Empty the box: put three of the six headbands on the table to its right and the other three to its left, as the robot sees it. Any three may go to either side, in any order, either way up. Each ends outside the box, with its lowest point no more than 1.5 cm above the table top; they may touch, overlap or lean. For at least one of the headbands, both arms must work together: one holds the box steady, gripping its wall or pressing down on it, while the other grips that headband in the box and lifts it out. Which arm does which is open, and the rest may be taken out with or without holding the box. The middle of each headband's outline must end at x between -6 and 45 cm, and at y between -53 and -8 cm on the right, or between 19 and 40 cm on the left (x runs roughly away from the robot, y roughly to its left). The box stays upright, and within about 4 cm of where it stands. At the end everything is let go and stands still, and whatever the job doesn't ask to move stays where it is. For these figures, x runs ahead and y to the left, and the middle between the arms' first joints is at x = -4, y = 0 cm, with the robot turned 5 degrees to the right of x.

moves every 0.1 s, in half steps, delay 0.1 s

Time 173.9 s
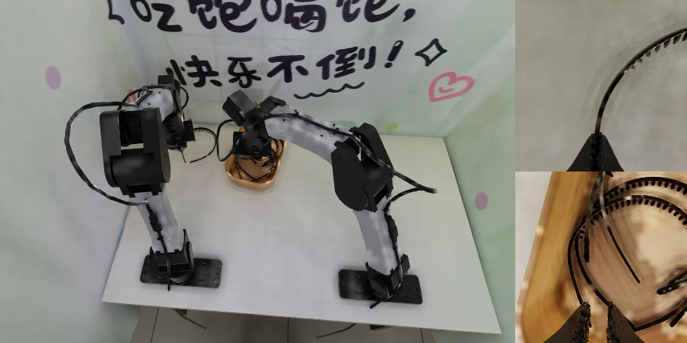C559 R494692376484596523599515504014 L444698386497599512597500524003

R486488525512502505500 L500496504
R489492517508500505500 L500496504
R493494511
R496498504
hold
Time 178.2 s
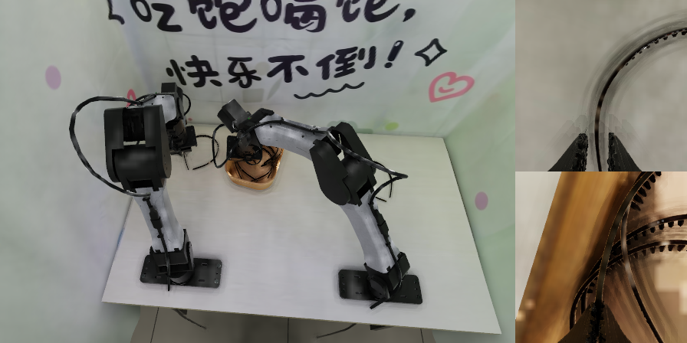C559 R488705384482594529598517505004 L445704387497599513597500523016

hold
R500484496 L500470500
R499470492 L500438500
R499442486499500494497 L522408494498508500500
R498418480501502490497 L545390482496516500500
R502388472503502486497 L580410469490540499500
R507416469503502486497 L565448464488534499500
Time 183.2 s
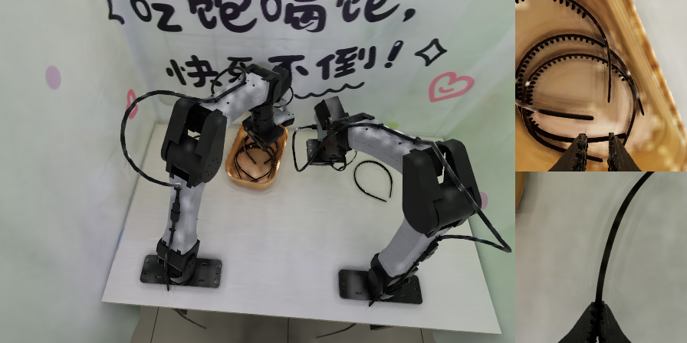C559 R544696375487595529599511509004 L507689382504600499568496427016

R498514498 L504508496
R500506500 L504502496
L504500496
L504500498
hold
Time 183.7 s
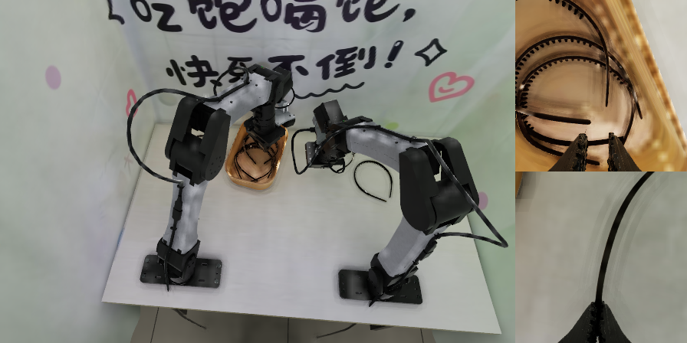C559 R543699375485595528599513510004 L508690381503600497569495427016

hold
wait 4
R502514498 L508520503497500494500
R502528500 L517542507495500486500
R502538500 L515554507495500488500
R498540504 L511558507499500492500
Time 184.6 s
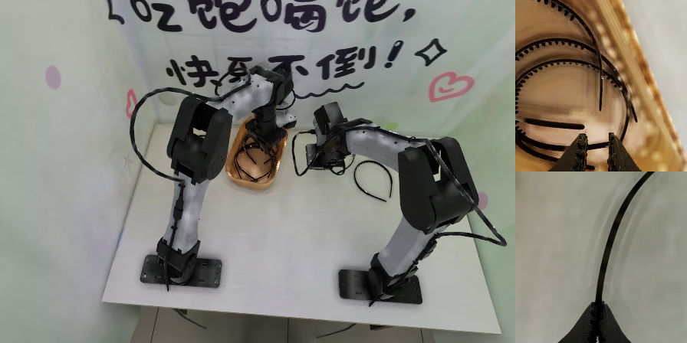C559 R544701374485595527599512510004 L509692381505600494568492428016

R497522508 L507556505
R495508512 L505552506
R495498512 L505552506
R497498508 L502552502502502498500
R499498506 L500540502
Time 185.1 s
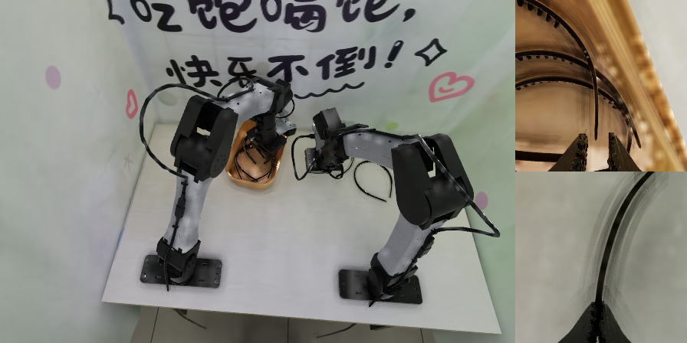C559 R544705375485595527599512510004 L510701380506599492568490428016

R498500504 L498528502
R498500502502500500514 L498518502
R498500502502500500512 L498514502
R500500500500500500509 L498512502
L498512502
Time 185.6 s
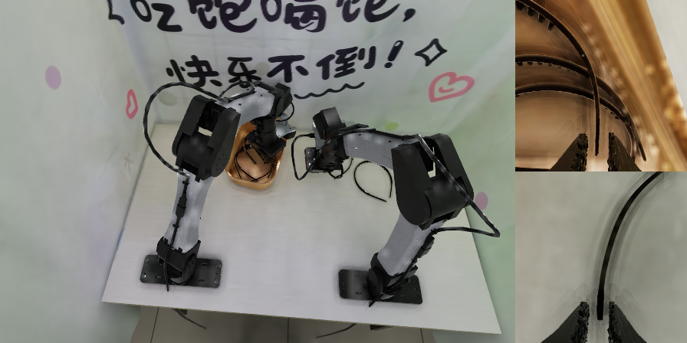C559 R544705375485595529599513510015 L510704380506599492568490428016

L498508502
L500502504
L502498504
L502496502
L502496500500500500483
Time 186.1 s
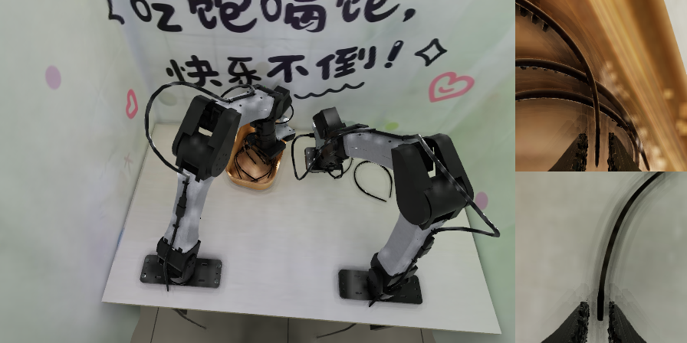C559 R544705375485595529599513510015 L510705380507599492568490428016

L500496500500500500483
L500496500
L498496500
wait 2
L500482496
L497468494
L495442490502500502498
L493414485502498504498
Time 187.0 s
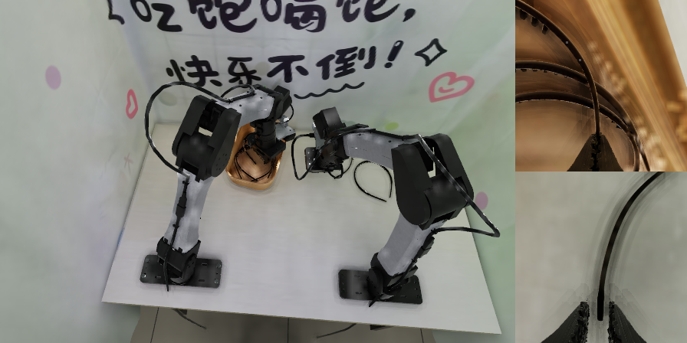C559 R544705375485595529599513510015 L510705380507599492568490427002

R500476498 L484380481507498505498
R500450498 L478358480511498507498
R482422500498496498500 L435380466509496507498
R464394507500492500500 L394412455505494510498
R438386505498488500500 L355456445499492512498
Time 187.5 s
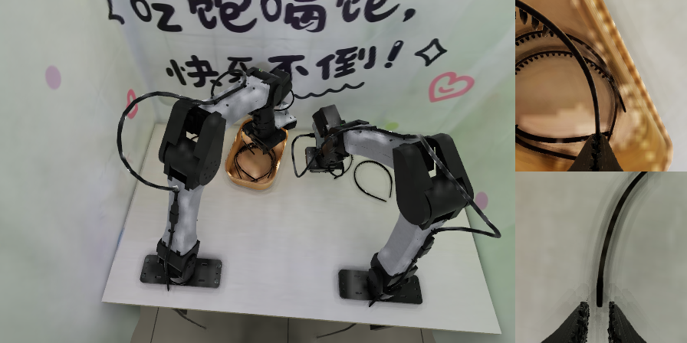C559 R544702375486596525599512510015 L507687377509600497567491427002

R421396489492482499500 L331484447497492512498
R400428477482476496500 L329498449497494510498
R391464469473472490500 L337496452499498508498
R386496462465472487500 L344494458503502506498
R386504456465472487500 L348494457503504506498
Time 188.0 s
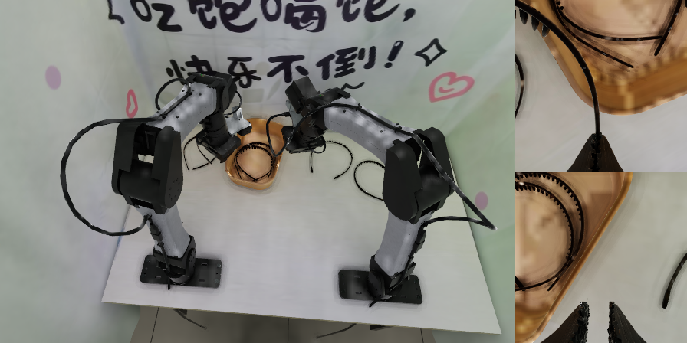C559 R524686377483597519596512525015 L476684367508600495575491434002

R390500458467474489500 L349502455501504508498
R392496459469476491500 L349508453501506508498
R402502460473480492500 L370538455499508508498
R412506458475482492500 L388564462499510506498
R432512458479490492500 L430576480503512506498
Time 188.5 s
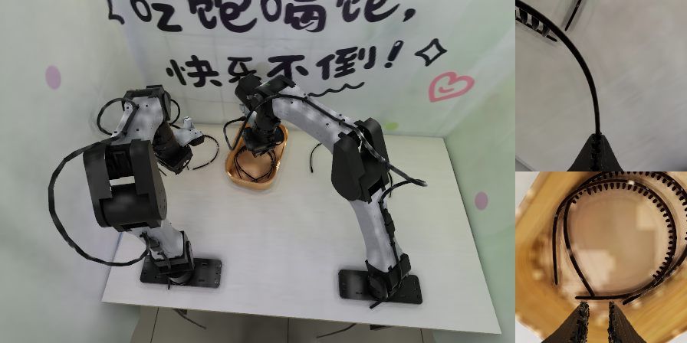C559 R499688375486599502590512541015 L447687358509599494579490439002

R443512463483496493500 L458576500505512508498
R471508466488500495500 L477552512505510510498
R488500473490502495500 L481532514505508510498
R500494480492504497500 L483514512503504508498
R499492484494504499500 L486510503501504508498
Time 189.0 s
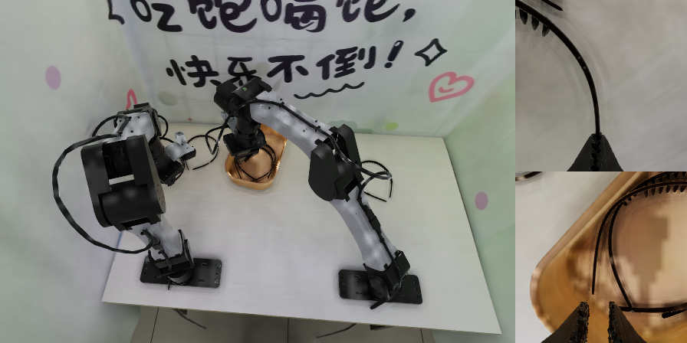C559 R490691372488599496589512544015 L441697356508600496576491436002

R499494486 L488508499499502506498
R497494486 L490508497497502506498
R497494488 L490508495497500506498
R495496492 L493508495
R495500494 L496504496
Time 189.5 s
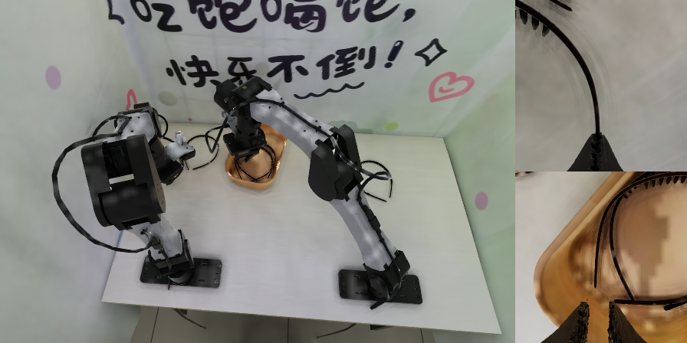C559 R491690371489599494590513543015 L440698357506600497576493435002

R498502496 L498502498
hold
hold
hold
R490524503504502502500 L502516500
R480546504507506505500 L502530500
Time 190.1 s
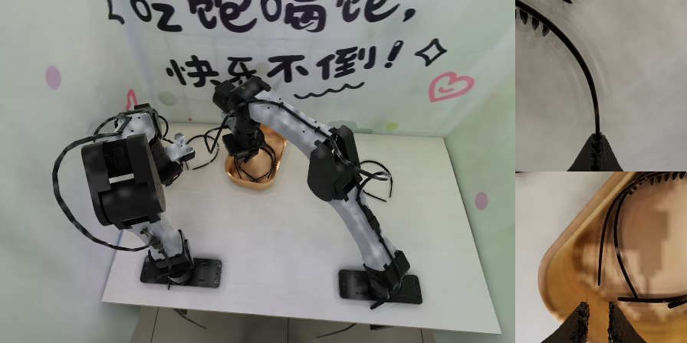C559 R490690370489599494590513542015 L440698356505600496576494435002

R482556502506504503500 L502540500
R481542508509502507500 L500540504
R477522516511502511500 L499524508
R479524518511502509500 L497510510
R483524514509502507500 L497502508
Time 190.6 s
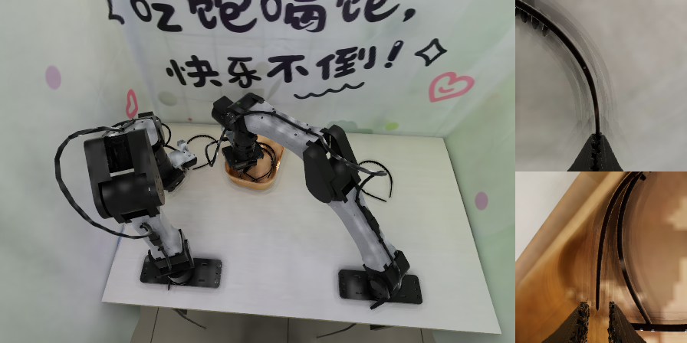C559 R489702367491599491591512541015 L440705355505600494576492435002

R485528509507500505500 L499500506
R491522507506500503500
R494516505
R497512506 L500500500500500500518
R495506508 L500500500500500498518
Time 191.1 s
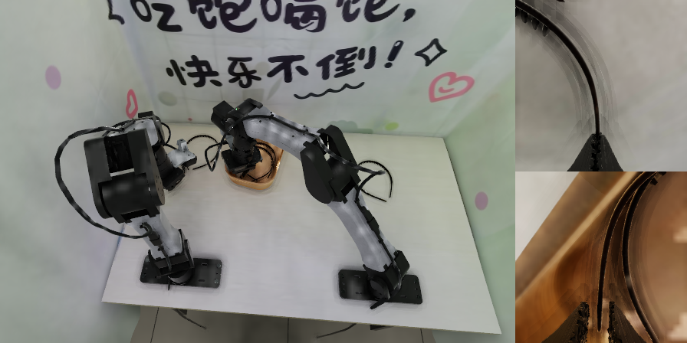C559 R489706367491599492591512541015 L440705356505600496576493435004

R493500511506500503500 L500500500500500498513
R495498510504500504500
R495498510504500504500
R495498508
R497498506 L502474500
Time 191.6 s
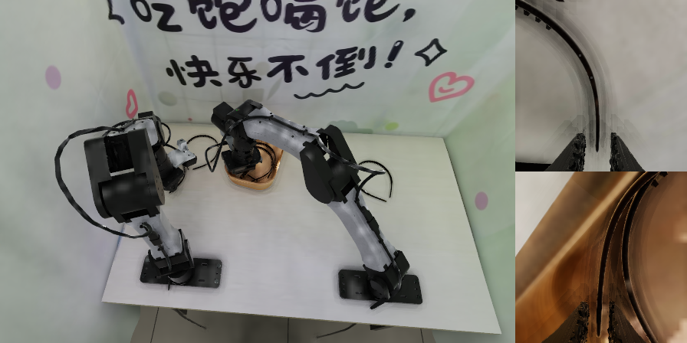C559 R488706367490599493591512541015 L440705356505600495576493435019

R498500504 L502448500
R502500502502500500485 L514420503500496500500
R502498502502500500485 L525396506502492500500
R504484504 L538398503502476500500
R508470505 L548412496498462500500
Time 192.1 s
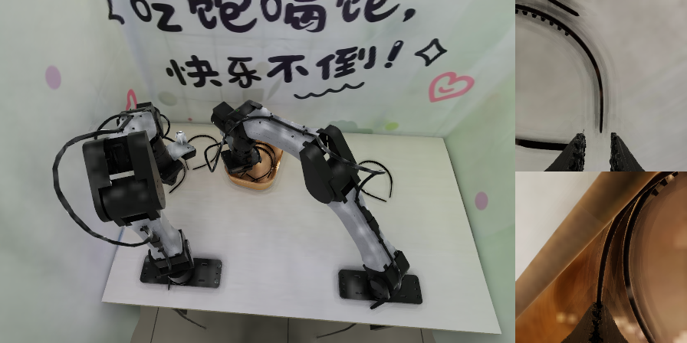C559 R488706368489599494590513541002 L441697359504600497577495436019

R511442509508500501500 L553438489494446499500
R513416515514500501500 L555452491494434499500
R522378516522502502499 L560460495498426500500
R530344521530502503499 L564462502500422500500
R566354498526502504499 L567466508502420502500
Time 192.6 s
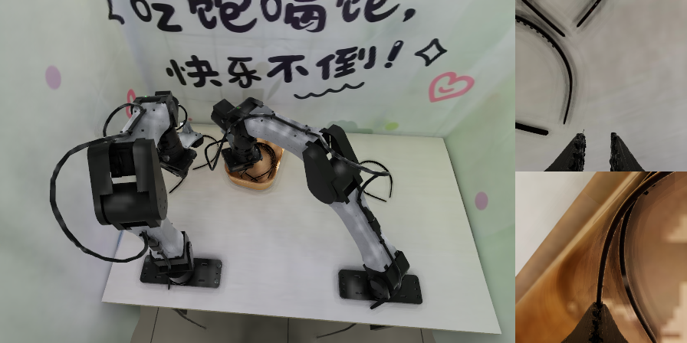C559 R489701368489599497591511541002 L451690359504600495592495461019

R602384473516500501499 L567468512504418502500
R634434446506500495499 L567470512504416502500
R640464450502498496499 L566472514504416502500
R638480450502496498499 L566474518504416502500
R630478450502494502499 L566478518504416502500
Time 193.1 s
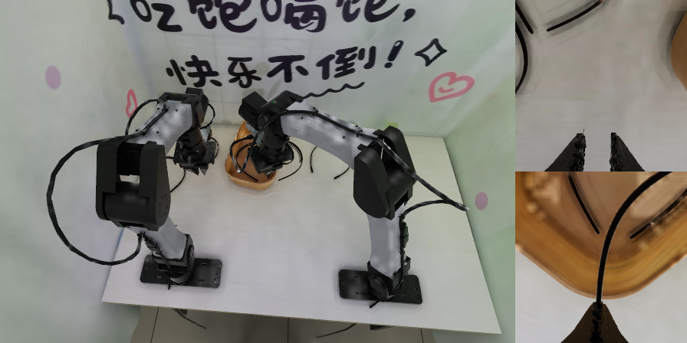C559 R511687357492600499591508540002 L465688361503600497600497503019

R624476449505492506499 L564484518502416502500
R622474447503492506499 L564486518502416502500
R623484443501490506499 L564486522502416504500
R623492437498490504499 L566484524504416504500
R605526443496490502499 L566488524504418504500
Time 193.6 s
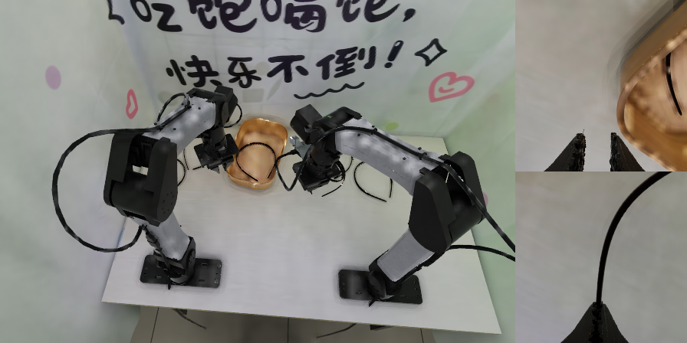C559 R538686345493600497592507539002 L478688363503600498589498546019

R586554448496488502499 L562490525504422504500
R548568470498488504499 L562496525505432506500
R517566492505490508499 L565498526505440506500
R495534514511492509499 L563504527507458505500
R490512521511494509499 L561506527506470503500
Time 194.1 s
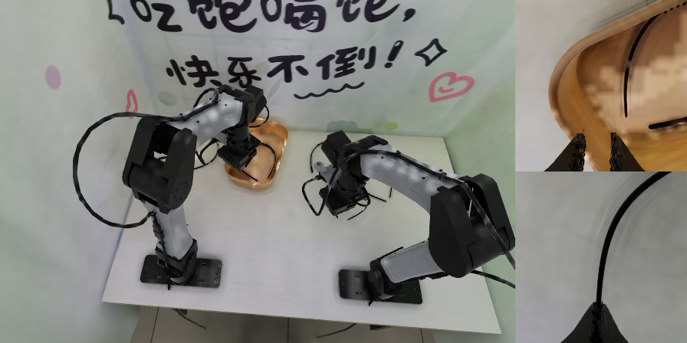C559 R554698334495600491591508542002 L492690365502600497566501575019

R492498521509496507499 L538500523508480503500
R495496512505498506499 L520492522510486501500
R497496506 L508486519510490501500
R498496504 L504486520510494501500
R498496502 L504486518508496501500
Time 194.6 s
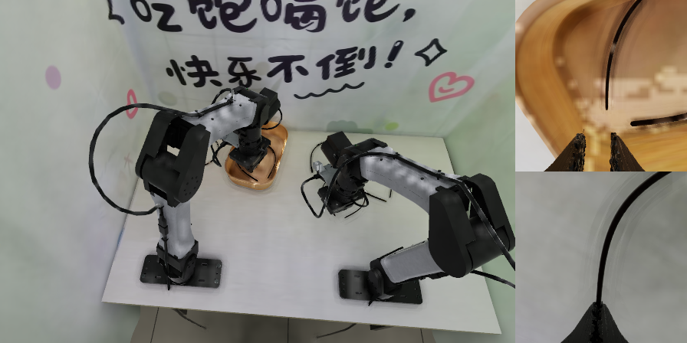C559 R553700337493600495590508543002 L498692366502600496559502581019

R498496502 L504486518508496501500
R498496502 L503486516508498501500
R498496502 L503492510
R500496502 L500496504
R500496502
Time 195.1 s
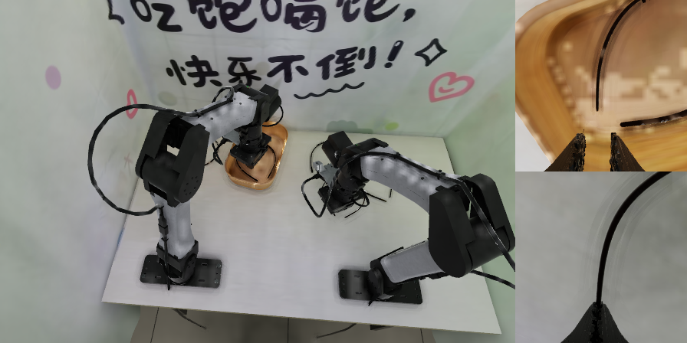C559 R552699337492600495590509544002 L498690368501600500558500582019

R500496502
R498496502
hold
R498512502 L503528508504500498500
R498526502 L505558516508502495500
R500538502 L501578510504502496500
R502550496 L494590497
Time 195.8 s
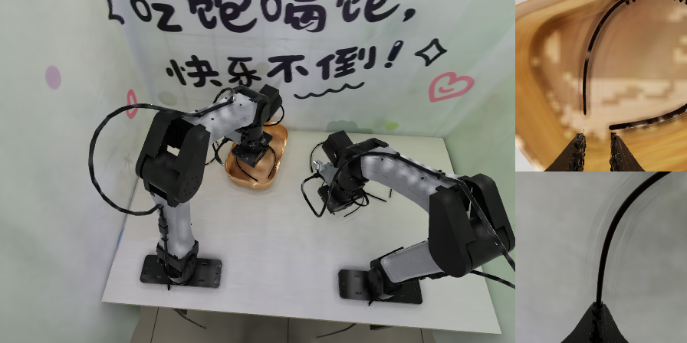C559 R552700338491600497590509544002 L499693370503600504558495582019

R503542494 L491584493496500502500
R502530496 L491576489494502503500
R500518498 L489554487494502503500
R501518494 L484538483492502503500
R503518490 L486526483492502503500
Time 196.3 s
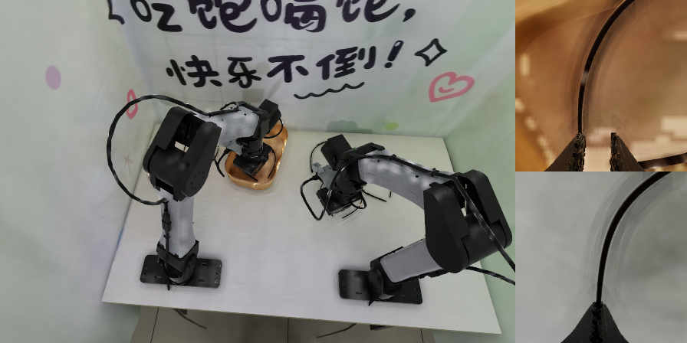C559 R552704338491600498589509544002 L499704370503600503558496582019

R503518490 L486522483492502505500
R503514490496500498521 L486522481492502505500
R501508494498500498521 L484522481492502505500
R500504496498500500514 L484522483492502505500
R500502498 L486520483492502503500
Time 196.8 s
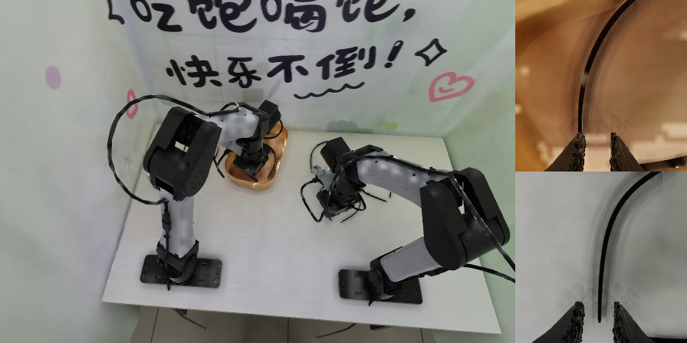C559 R552705337492600496590509544021 L499705369503600503558496582019

L491514489
L493506495
R502468500
R506436501
R534398517508512499519 L500500500500498500481
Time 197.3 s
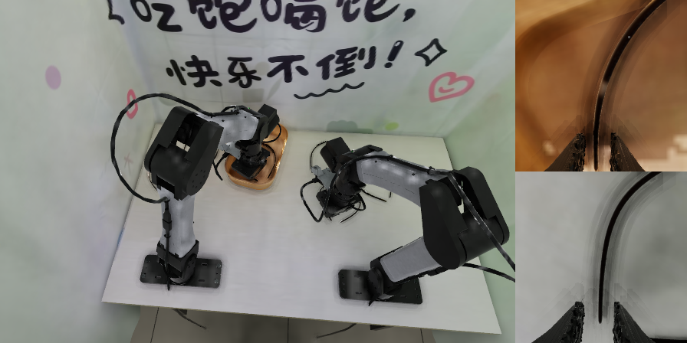C559 R552705337492600495590509543021 L498707368501600500559499581019

R561370535518526498519 L502500498500500500481
R596366544526538496532 L504484498500500500494
R614376542525542490523 L506470497
R620392540523542488531 L508440495
R616398540523540486521 L509410493
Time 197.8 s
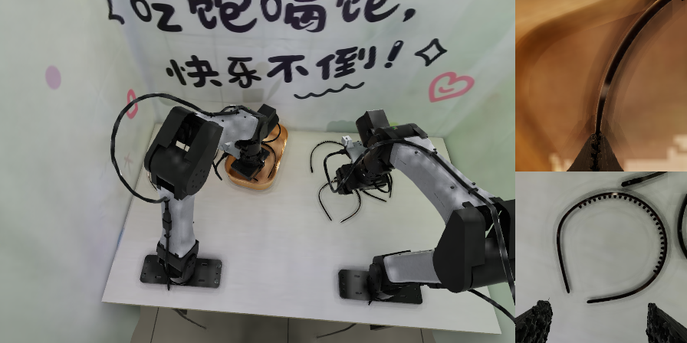C559 R566684348490599511597507522067 L497707368501600500559500581003

R597410534521532488521 L507372493
R579420527521526488512 L503346486
R549444512513514489506 L460362457502514498498
R528460502509506491500 L418394431498528500498
R516470495505502492500 L377438404494544505498
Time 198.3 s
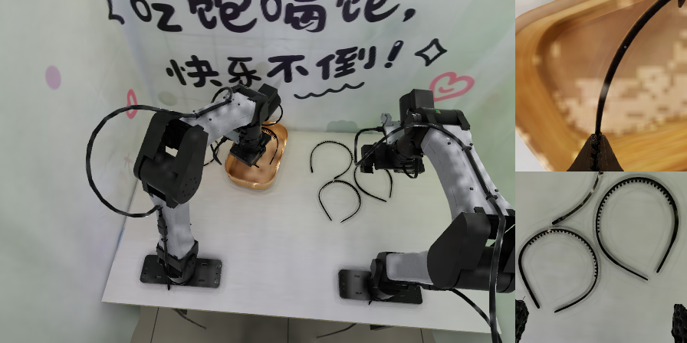C559 R580673355496597523600503502093 L497688368503600504561495579003

R514472497505500492500 L355468400490552505498
R514470497507500491500 L355484400492560505498
R514470499507500491500 L361486408494566503498
R512474499507502493500 L368492409498570500498
R510482499506502495500 L370498411498574500498
